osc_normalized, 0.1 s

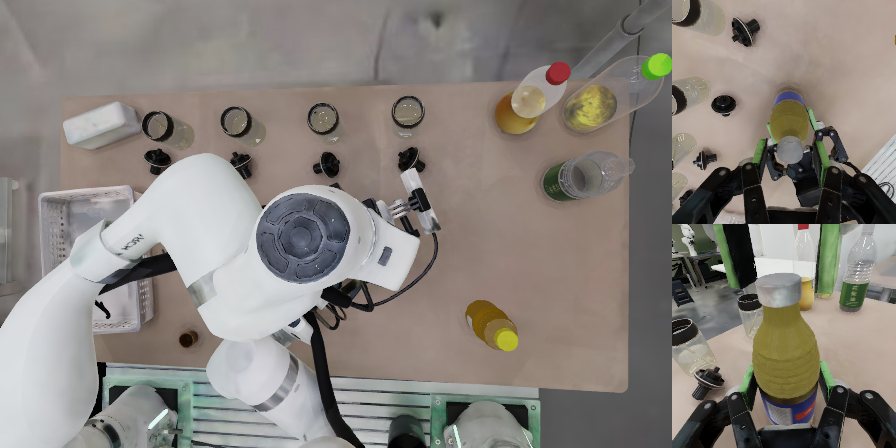R 441 -144 103, 72 -66 -22, -67 -74 0, 65. L 444 -150 203, 0 -3 -100, -92 -40 1, 50. Camera 449 -206 852, 1 14 -99, 0 -99 -14

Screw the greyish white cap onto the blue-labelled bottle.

[-0.002, 0.003, -0.001, 0.000, 0.000, 0.000, 0.40, 0.001, 0.000, 0.074, 0.000, 0.000, 0.000, -0.20]
